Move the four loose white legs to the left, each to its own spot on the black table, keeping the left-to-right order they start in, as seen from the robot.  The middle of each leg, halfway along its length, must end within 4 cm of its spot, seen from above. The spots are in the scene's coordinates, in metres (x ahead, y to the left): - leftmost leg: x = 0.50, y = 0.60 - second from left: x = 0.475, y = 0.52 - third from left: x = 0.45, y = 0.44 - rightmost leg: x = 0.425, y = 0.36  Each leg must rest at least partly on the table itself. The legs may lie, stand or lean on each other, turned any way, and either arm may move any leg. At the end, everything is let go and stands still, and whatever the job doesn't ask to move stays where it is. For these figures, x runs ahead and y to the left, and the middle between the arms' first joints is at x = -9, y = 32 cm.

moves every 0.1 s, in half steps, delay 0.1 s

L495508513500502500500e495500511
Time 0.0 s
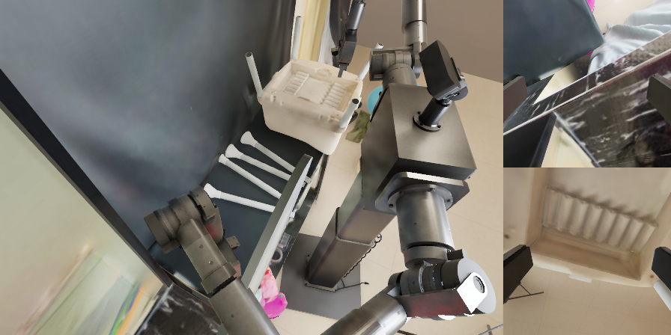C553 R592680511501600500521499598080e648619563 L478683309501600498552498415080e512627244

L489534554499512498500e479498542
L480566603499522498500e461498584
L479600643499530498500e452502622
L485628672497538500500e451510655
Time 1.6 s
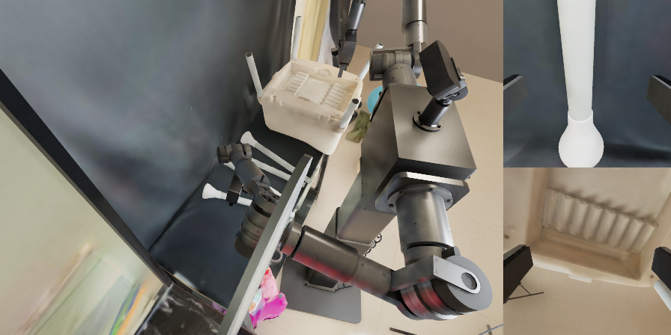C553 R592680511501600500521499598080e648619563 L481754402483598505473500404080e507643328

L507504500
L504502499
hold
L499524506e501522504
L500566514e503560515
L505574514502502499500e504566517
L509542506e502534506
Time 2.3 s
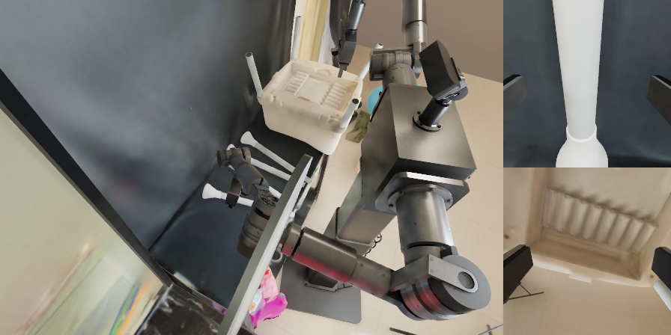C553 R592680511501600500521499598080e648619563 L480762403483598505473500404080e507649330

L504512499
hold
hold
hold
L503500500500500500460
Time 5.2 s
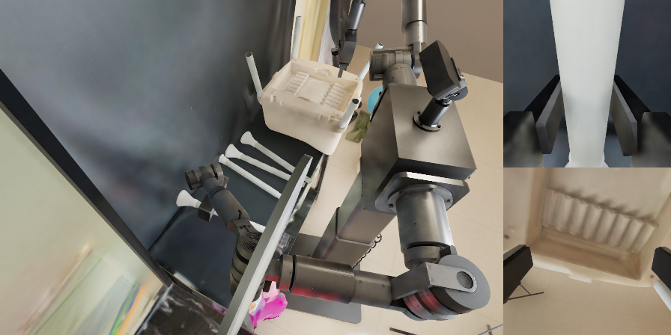C553 R592680511501600500521499598080e648619563 L456752380483598510463503407026e499651303

L413560343496498498490e499576398
L439556359496496498490e504560416
L464538405e505538445
L489516461e504516478
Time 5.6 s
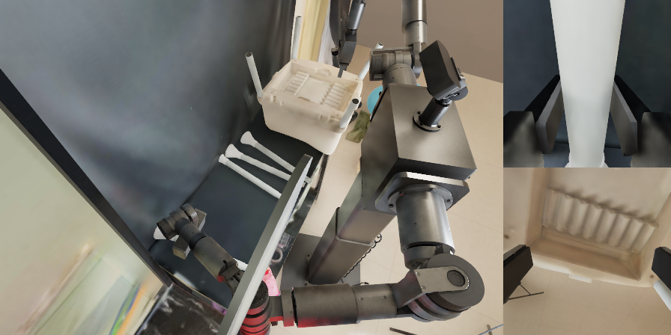C553 R592680511501600500521499598080e648619563 L440763350483598507463500407026e498665285

L499504491
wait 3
L500502500
L500504500
L500504500
L500504500
L500506500
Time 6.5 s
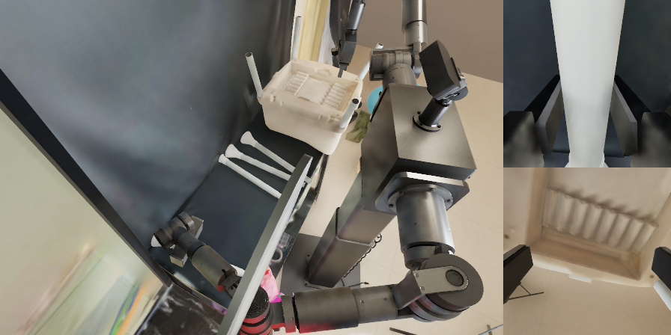C553 R592680511501600500521499598080e648619563 L439764347483598507464500407026e498667282

L500506500
L502506499
L502506499499502498490
L500506500
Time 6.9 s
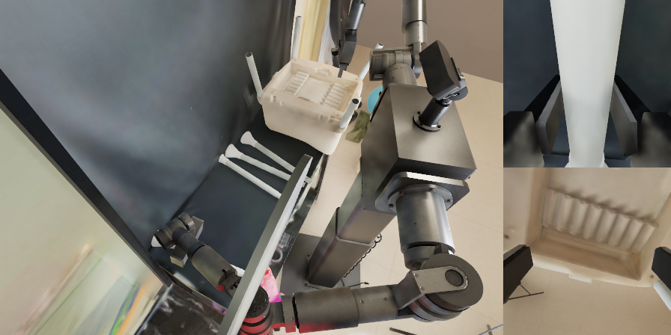C553 R592680511501600500521499598080e648619563 L439765347483598507463500407026e498667282

L501504502
L501504502
hold
hold
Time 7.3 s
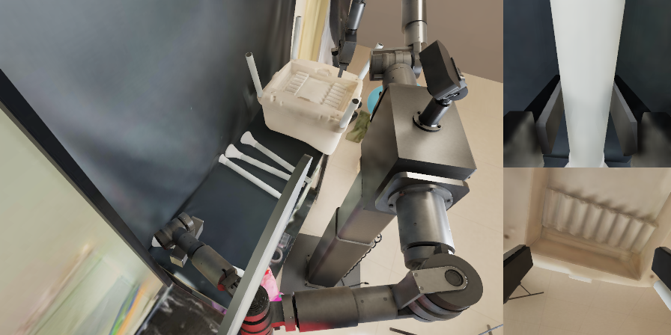C553 R592680511501600500521499598080e648619563 L439766347484598507463500407026e498668282

hold
hold
L500500500500500500531
L500500500500500500531
L500500500500500500520
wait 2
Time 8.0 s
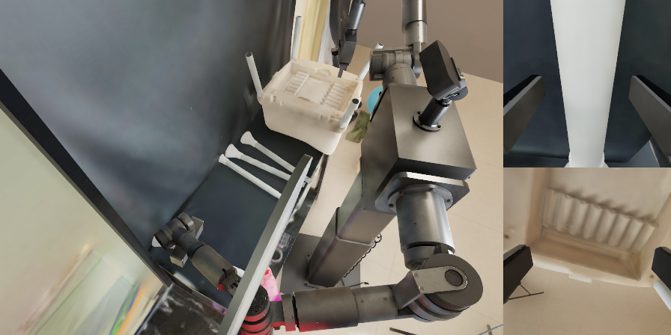C553 R592680511501600500521499598080e648619563 L439766347484598507463500407056e498667282

hold
L502482499
L502462499
L505436511
L510420525501502502500
L519428543502504506500
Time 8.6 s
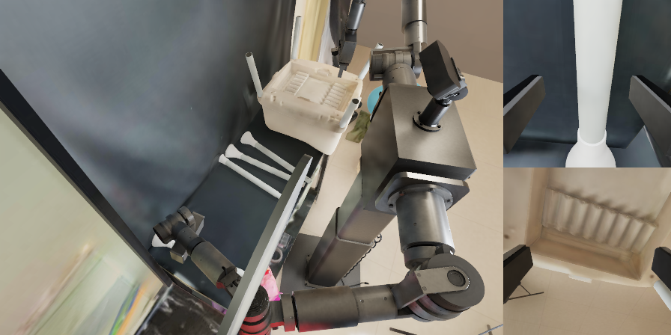C553 R592680511501600500521499598080e648619563 L441757349484599506462500407056e498663282

L527442559503504508500
L517468537
L504490509
hold
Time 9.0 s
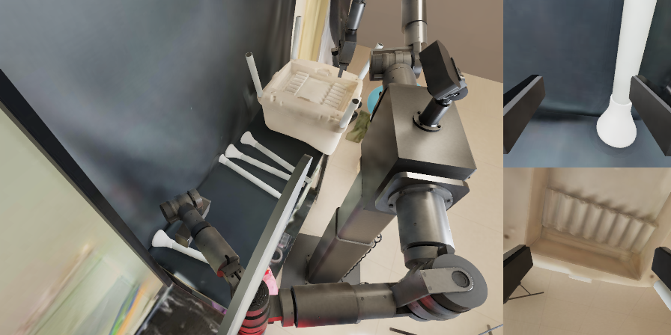C553 R592680511501600500521499598080e648619563 L444747358481598509460500408056e497656284

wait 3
L504504519500502500500e499502516
L516510567499506506500e499508554
L537518631498510511500e506514601
L569524687502514513500e516518640
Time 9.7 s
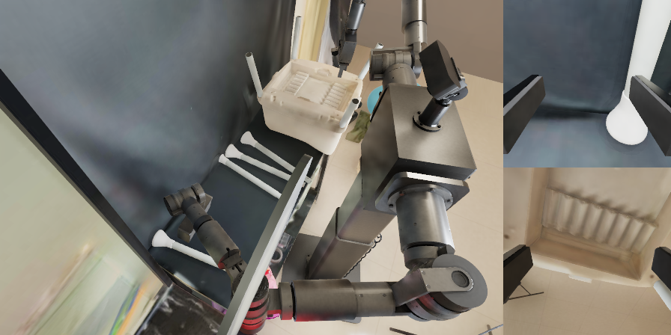C553 R592680511501600500521499598080e648619563 L446748366478597508459498409056e498657291

L600526723506520515500e534522662
L628522735507522517500e552524669
L651514729512522516500e566522662
L657508703514522512500e571518638
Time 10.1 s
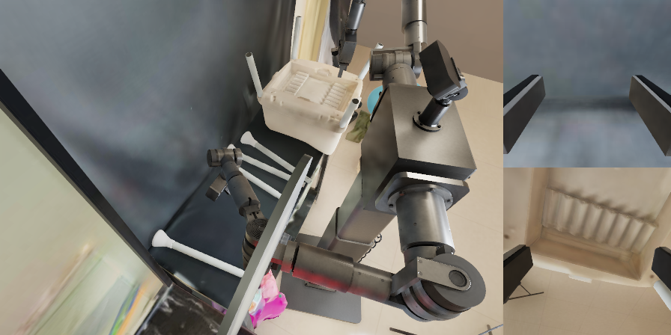C553 R592680511501600500521499598080e648619563 L466752411467593516449497414056e505661322

L635504655510518507500e565514606
L592500594506512505500e544508565
L541500537504506502500e517502524
L509500506
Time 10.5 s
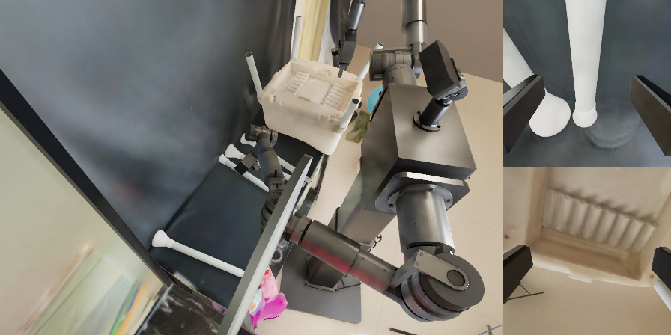C553 R592680511501600500521499598080e648619563 L489753439464590527440500420056e516664342

hold
hold
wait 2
L498526501e508522504
L494570502e516558506
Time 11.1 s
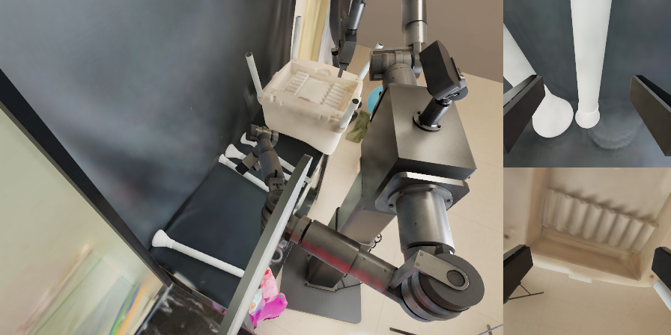C553 R592680511501600500521499598080e648619563 L489754439464589527440500420056e517665342

L500582500499502498500e519566506
L509548499e512536504
L507514500
hold
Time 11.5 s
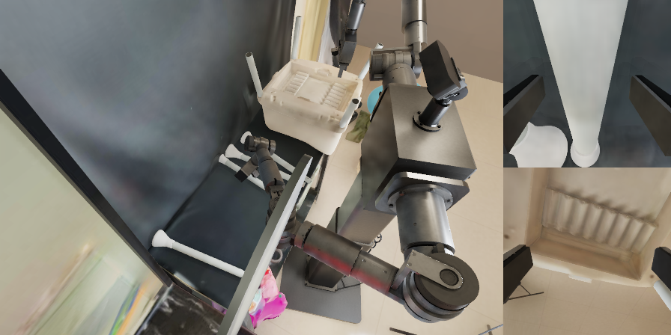C553 R592680511501600500521499598080e648619563 L488766439465590527440500420056e519674342

hold
hold
L500500500500500500460
L500500500500500500460
L500500500500500500464
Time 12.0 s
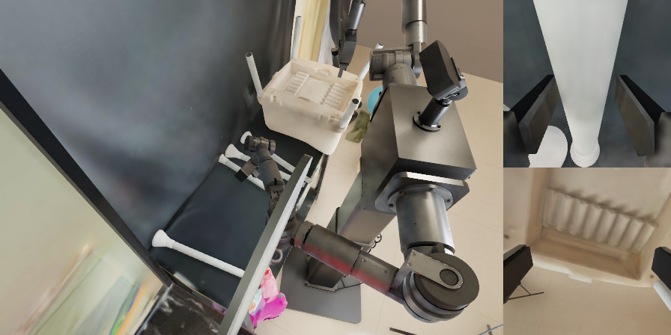C553 R592680511501600500521499598080e648619563 L488766439465590527440500420031e519674342

L500498500500500500474
L500500500500500500475
L500500500500500500475
L509482474
L513464449
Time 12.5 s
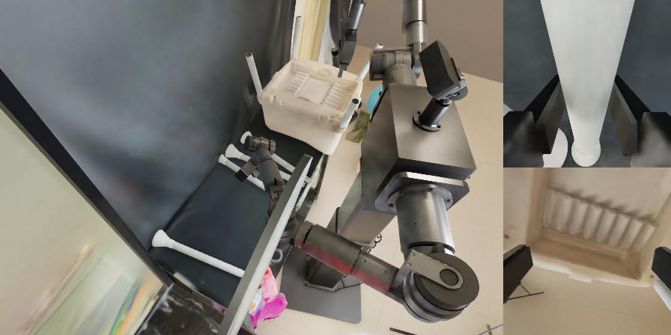C553 R592680511501600500521499598080e648619563 L489765438465590527440501420026e518673341

L502440437500498500490
L492424434
L479432436501496502490
L466444436500494503490
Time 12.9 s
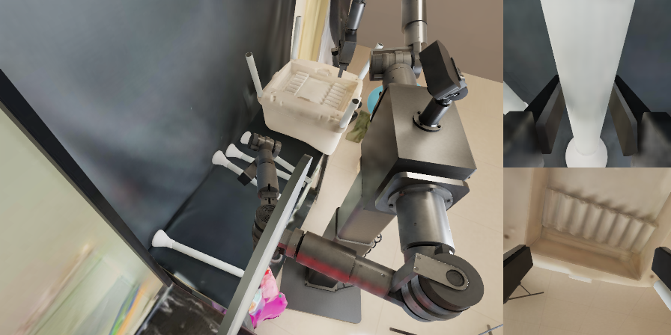C553 R592680511501600500521499598080e648619563 L491753426466590526440501420026e509665330

L479470463
L490490490
hold
hold
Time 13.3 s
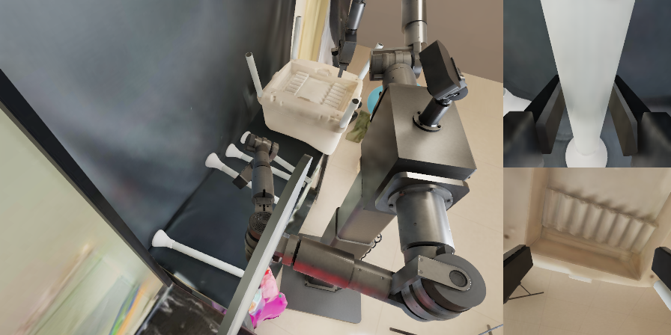C553 R592680511501600500521499598080e648619563 L487748419464590525443499418026e505660323

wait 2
L487504489e496496491
L455516458500496503490e485482469
L416532410499492506490e474466440
L391542367497490507490e469454414
L383544333496484505490e471448400
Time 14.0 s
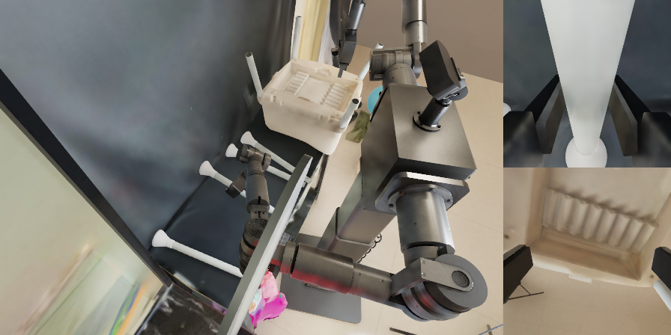C553 R592680511501600500521499598080e648619563 L477753407462589525445499417026e502655315

L395544317498480501490e477448396
L415538322499480498490e485452400
L442528350499482496490e494462419
L466514404500488497490e497476448
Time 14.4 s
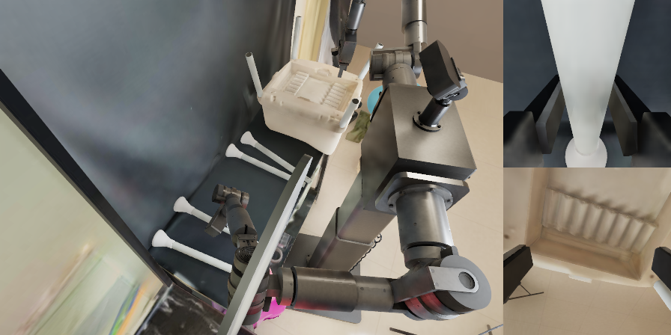C553 R592680511501600500521499598080e648619563 L458762373459589519455499411026e498646296

L484502460e499490478
L496498491
hold
hold
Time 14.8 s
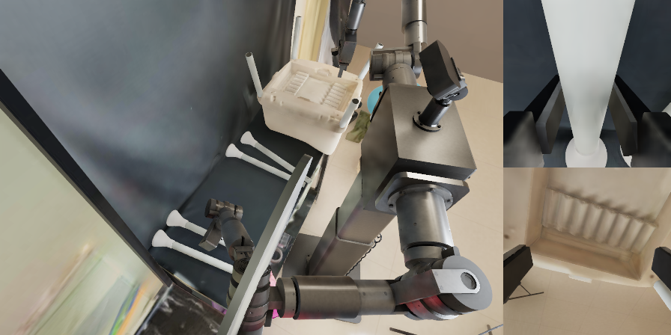C553 R592680511501600500521499598080e648619563 L455763364459590518459499409026e497644290

hold
L498502501
L500504500
L500506500
L500506500
L500506500
L500506500
L500506500
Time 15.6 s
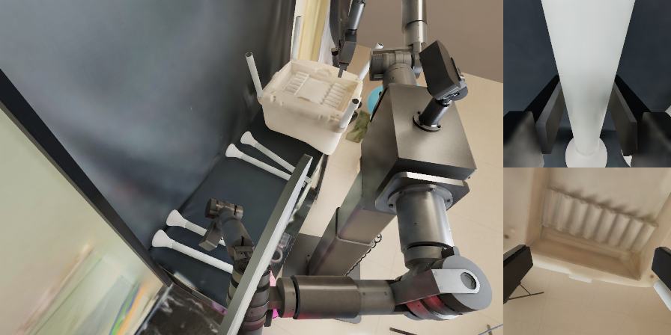C553 R592680511501600500521499598080e648619563 L455764364459590518459500409026e497644290

L500506500
L500506500
L500506500
L500506500500500497490
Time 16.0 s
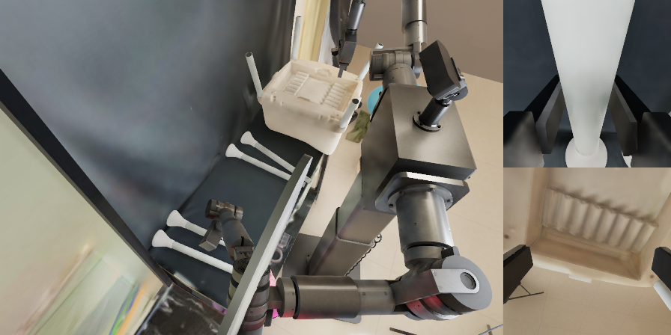C553 R592680511501600500521499598080e648619563 L455765364459590518459500409026e497645290

hold
L500500500
L500500500
hold
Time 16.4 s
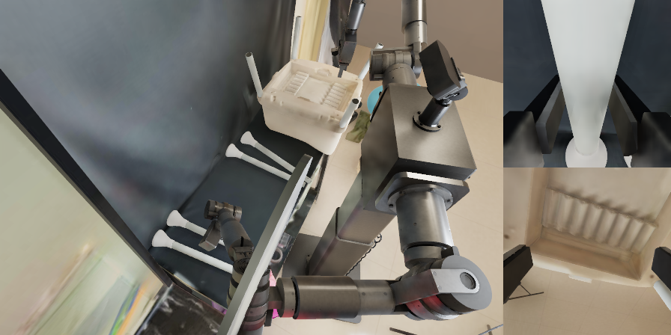C553 R592680511501600500521499598080e648619563 L455765364460590518459500409026e497645291

hold
L500500500500500500531
L500500500500500500531
L500500500500500500520
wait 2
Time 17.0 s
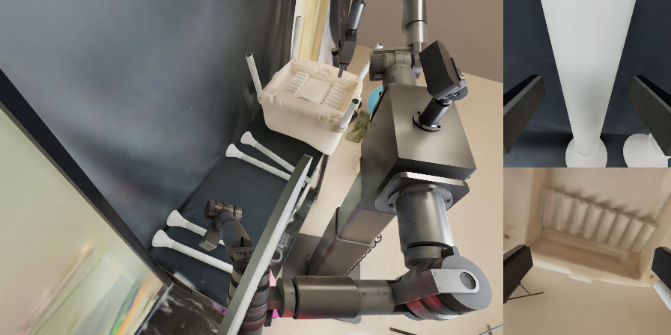C553 R592680511501600500521499598080e648619563 L455765364460590518459500409056e497645290

hold
L502482499
L502462499
L506436513
L513418525502500499500
L523426543503502498500
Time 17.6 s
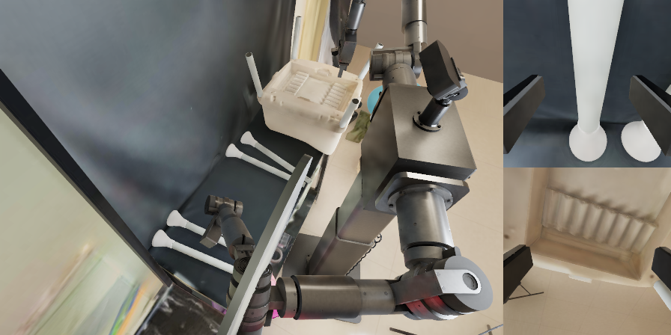C553 R592680511501600500521499598080e648619563 L457757365461590518459500409056e498640290

L531442554505502497500
L521470537
L504492512
hold
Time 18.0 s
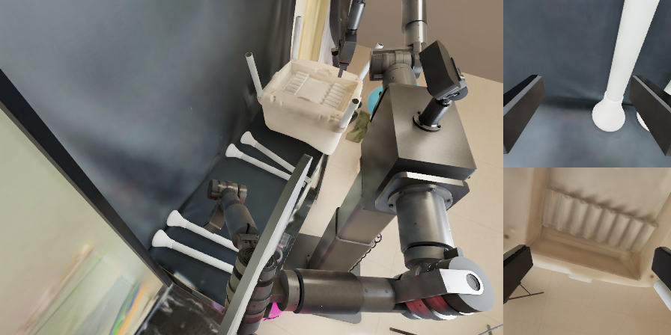C553 R592680511501600500521499598080e648619563 L461746373463590521459504409056e499634292

hold
L505502521500502500500e500506514
L523510577503506500500e501526553
L554520648506510498500e506554601
L598528703510512493500e519578637
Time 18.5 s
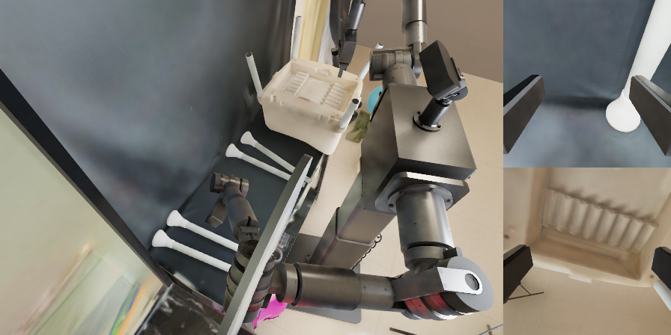C553 R592680511501600500521499598080e648619563 L464747384463590522457505410056e500638300

L643530732514512485500e537594653
L679526731515510480500e557596653
L689518700515508477500e567588636
L671510654511506477500e564568604
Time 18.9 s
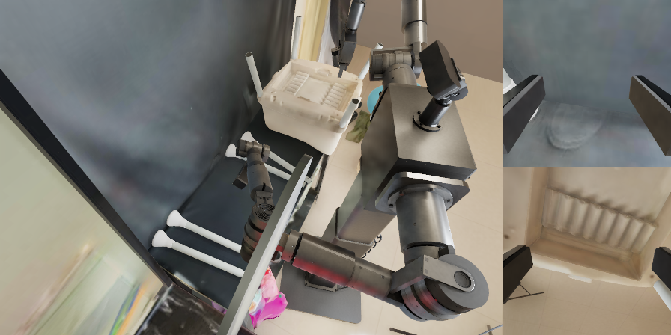C553 R592680511501600500521499598080e648619563 L492752429474591533452518414056e507655328

L614506591506502484500e546542565
L550502536503502493500e520516525
L512500506
hold
